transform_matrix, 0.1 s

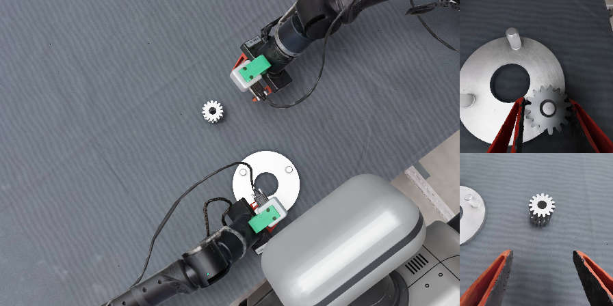R 410 -96 91, 2 65 -76, 100 -1 1, 58. L 187 26 25, -2 -64 -77, -100 2 0, 42. Camera 265 63 1344, 5 -4 -100, -62 -79 0
right matrix: 0.003 1.000 0.018 0.410 0.761 -0.014 0.648 -0.096 0.648 0.011 -0.761 0.091; gripper: 0.058
left matrix: -0.015 -1.000 -0.016 0.187 -0.766 0.022 -0.643 0.026 0.643 0.002 -0.766 0.025; gripper: 0.042

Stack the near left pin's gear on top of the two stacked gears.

right matrix: 0.004 1.000 0.018 0.410 0.761 -0.014 0.648 -0.096 0.648 0.011 -0.761 0.091
left matrix: -0.020 -1.000 -0.016 0.187 -0.767 0.025 -0.641 0.025 0.641 -0.001 -0.768 0.041; gripper: 0.028
